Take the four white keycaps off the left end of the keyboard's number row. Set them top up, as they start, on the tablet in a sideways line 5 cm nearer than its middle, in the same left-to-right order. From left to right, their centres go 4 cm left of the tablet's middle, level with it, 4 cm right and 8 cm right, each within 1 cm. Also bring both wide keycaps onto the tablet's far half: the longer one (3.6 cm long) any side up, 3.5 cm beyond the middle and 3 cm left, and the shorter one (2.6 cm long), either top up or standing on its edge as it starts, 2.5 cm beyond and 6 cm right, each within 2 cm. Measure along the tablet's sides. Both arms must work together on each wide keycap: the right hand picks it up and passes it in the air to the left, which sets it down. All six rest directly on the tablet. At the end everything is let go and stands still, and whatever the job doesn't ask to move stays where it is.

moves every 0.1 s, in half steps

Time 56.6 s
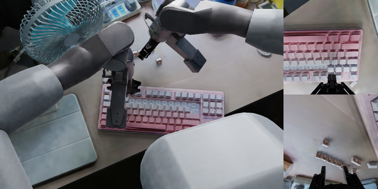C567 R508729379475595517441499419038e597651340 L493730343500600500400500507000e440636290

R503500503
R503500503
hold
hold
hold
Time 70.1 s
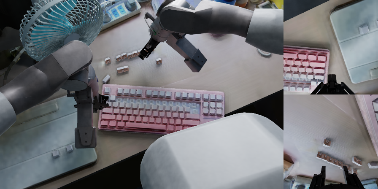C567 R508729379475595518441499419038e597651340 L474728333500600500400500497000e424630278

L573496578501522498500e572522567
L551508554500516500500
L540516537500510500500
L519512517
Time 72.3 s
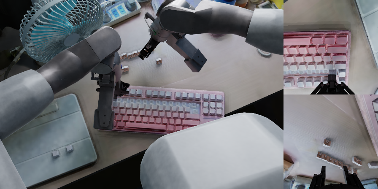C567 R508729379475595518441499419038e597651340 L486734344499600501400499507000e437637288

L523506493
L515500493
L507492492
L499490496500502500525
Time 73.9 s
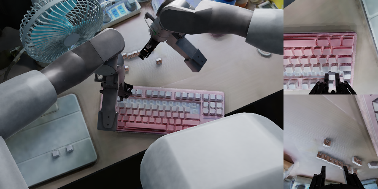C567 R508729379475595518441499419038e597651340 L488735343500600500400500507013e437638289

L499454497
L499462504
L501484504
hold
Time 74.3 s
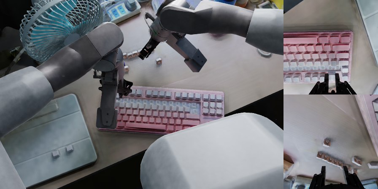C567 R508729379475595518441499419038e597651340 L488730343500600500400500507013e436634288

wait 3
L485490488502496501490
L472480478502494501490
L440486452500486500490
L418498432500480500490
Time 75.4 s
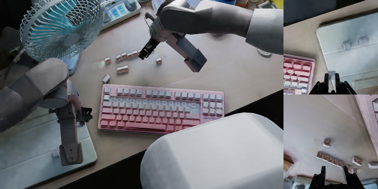C567 R508729379475595518441499419038e597651340 L460728319500600500402500483013e412630262

L402504416500476500490
L404504416500476500490
L418508425500478500490
L426512432500480500490
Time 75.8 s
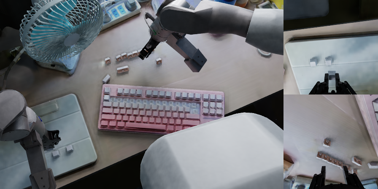C567 R508729379475595518441499419038e597651340 L441729304499600501406500467013e404631241

L454530455499488497490
L475546474499492497490
L490544486
L496534492
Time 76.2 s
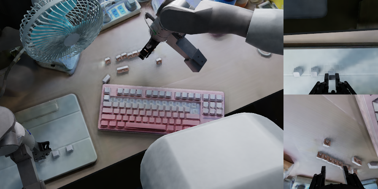C567 R508729379475595518441499419038e597651340 L436736299500600501407501462013e403633234

L501520498500500500514
L501510498500502500509e500514500
L501504498500500500506e501512498
hold
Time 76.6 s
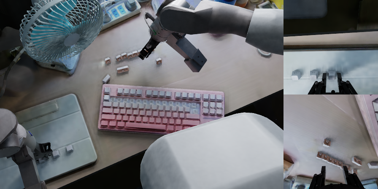C567 R508729379475595518441499419038e597651340 L436738299500600501407500463022e403634234

hold
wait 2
L502478501
L505454504500502500500
L534450541502512501500
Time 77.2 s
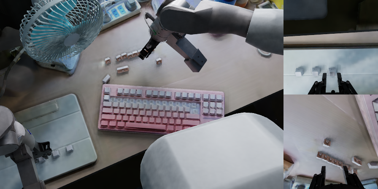C567 R508729379475595518441499419038e597651340 L438733300501600500407500464022e404633236

L564462573502520501500
L583478592502526501500
L585488597501528503500
L589494598499528502500
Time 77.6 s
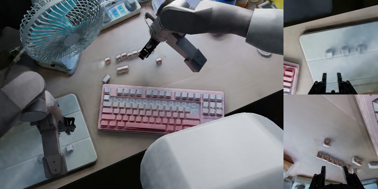C567 R508729379475595518441499419038e597651340 L454728317500600500402500481022e410632256

L591496597500528500500
L586496593502526501500e565516601
L586496589500524500500
L576498575500520500500
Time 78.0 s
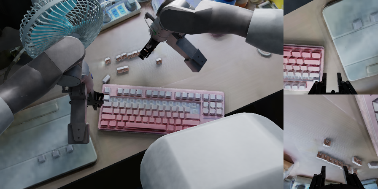C567 R508729379475595518441499419038e597651340 L471728335500600500400500499022e422634276

L566498567501518498500
L543508547500514500500
L529518531502508501500
L516514514
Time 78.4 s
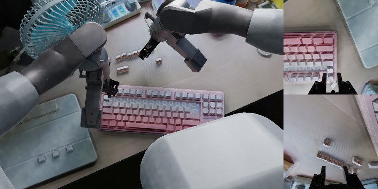C567 R508729379475595518441499419038e597651340 L479729343500600500400500507022e431636285

L508504503
L501500503
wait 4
L502508501
L501516498
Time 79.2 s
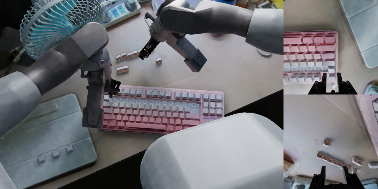C567 R508729379475595518441499419038e597651340 L480731344500600501400500508022e432637285

L501522498
L500526500
L501522498
L501518498
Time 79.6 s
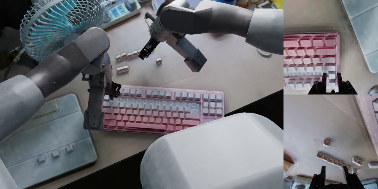C567 R508729379475595518441499419038e597651340 L480735344500600501400500508022e433640285

L500510500498500499485
L500504500498498499485e503492503
L498500499500498500492e501488503
L498500499500500500494
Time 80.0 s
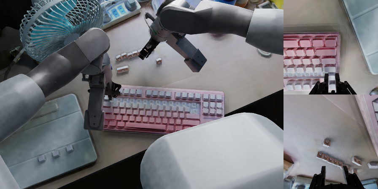C567 R508729379475595518441499419038e597651340 L480736344500600500400500507014e433639286

L499500497500502500494
L501500498500500500494
L500476500
L500452500
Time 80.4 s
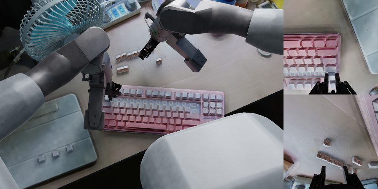C567 R508729379475595518441499419038e597651340 L480733343501600499400501507014e433638286

L497462503
L497486503
hold
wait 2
R473500486 L483490488499496502490
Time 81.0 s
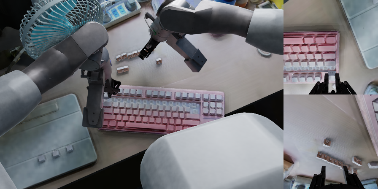C567 R508729379475595518441500419038e595651340 L480730343500600500400500507014e431635284

R446500473 L469480474499494502490
R406504449 L438484447502486501490
R388510438e407498506 L416496425502480501490
R391518437e406496502 L402502409500478500490
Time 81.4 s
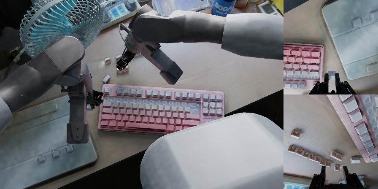C567 R490730369474595517441499420038e583652341 L466728331500600501400500495014e420632272

R410520454 L405502408500478500490
R433520467 L403502407498476499490
R450520468 L403502407498476499490
R476512483 L400500411500476500490
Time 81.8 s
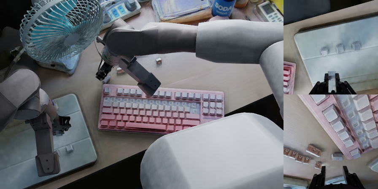C567 R477733363475595518441500419038e571653340 L446728313500600500402500479014e407631250

R492506491 L404500410500476500490
Re494482504 L414506418500478500490
Re494478504 L424510425500480500490e490518393
L450528449500486500490e497522434
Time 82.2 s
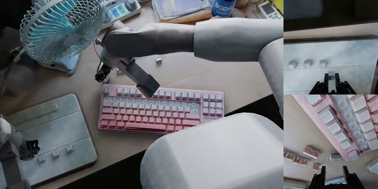C567 R477734363475595518441499419038e570651340 L429730298499600500406499465014e403633229

L472548469501492498490
L492544487
L496534492
Re494480504 L501520498498500499514
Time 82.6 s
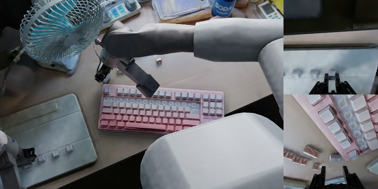C567 R477734362475595517441499419038e569651340 L427737295500600501407500463014e403635226

Re494478504 L501510498498500499509
R501496504 L500504500500500500506
hold
hold
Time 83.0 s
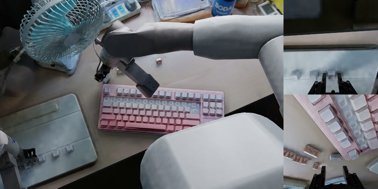C567 R477734363475595518441500419038e569649341 L427738295500600500407500463023e403636227

hold
hold
hold
hold
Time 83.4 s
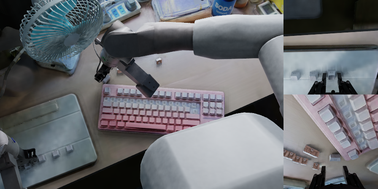C567 R477734363475595518441500419038e569649341 L427738295500600500407500463023e403635227

hold
hold
R496512499503504499500 L500470500
R494522498503508499500 L501442498
R498532495 L498428506
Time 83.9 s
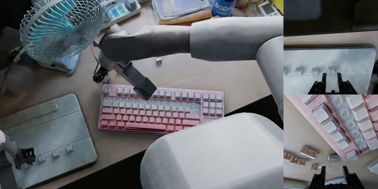C567 R476736362475595520439500421038e567650340 L428731294500600499407500463023e403634225

R501534498498504499500 L497430508
R502530501 L496458507
R504526501 L496484507
R504518501500500500479 L497496501
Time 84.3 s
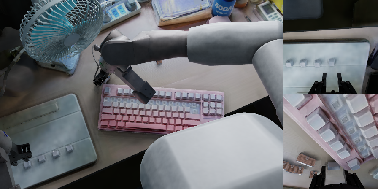C567 R476740362475595519438500422035e566652339 L427724295500600500407500463023e403632223

R502512501500500500479
R502506501501500498486
R504506501501500498492
R504502501501500498492
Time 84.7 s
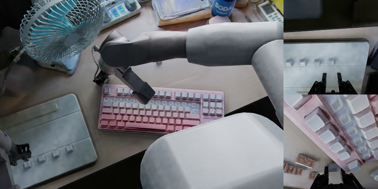C567 R475741362475595520438500421025e566652339 L427724295500600500407500463023e403632223

R504500501500502500492
R506486500
R505470498
R506454496
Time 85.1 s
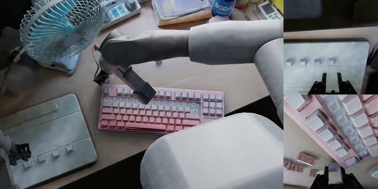C567 R476737361476595519438500422025e567651340 L427724295500600500407500463023e403632222

R507446492
R506466496 Le501490504
R501486503 Le501490504
R503498503
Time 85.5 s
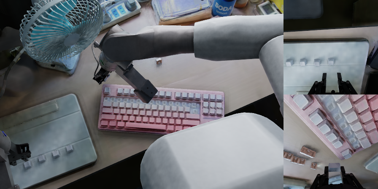C567 R477732360475595520438500422025e569648341 L427724295500600500407500463023e403631223

R503500503
R503500503
R503500503
hold
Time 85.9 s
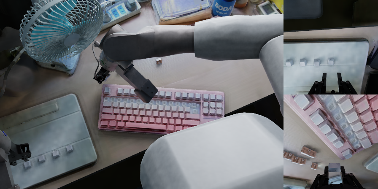C567 R477732360475595520438500422025e569648341 L427724295500600500407500463023e403631223

hold
hold
hold
R498494493495514496490 L507498504501500498506
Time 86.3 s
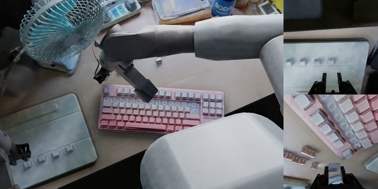C567 R478732360477595520436500423025e569648341 L427724295500600500407500463023e403631223

R497488484491530495490 L514496509502500494506
R488480473487546495490 L522494516503498491505
R491478465483556494490 L524490523504498489500
R490478463479558495490 L530486529506500489500
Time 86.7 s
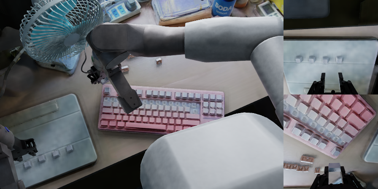C567 R477728355488598515413497451025e564648340 L432722299507600503408507463028e403631225

R490480463475558498490 L533484533506500489500
R489482464475560500490e480484497 L541480535504498489500
R488486462472558503490e485482499 L541478540504498489500
R488484473471554505490 L539474541505500491500
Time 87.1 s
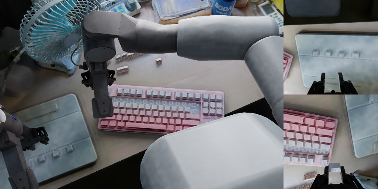C567 R475724347490600499401490493025e561648339 L441719306515599506409516462028e403630230

R491486471466554507490 L539474541505500491500
R491492470462554512490 L541474541505500491500
R490496469461552514490e537510509 L543474542505498491500
R490498467460548518490e548512508 L541474540505498491500
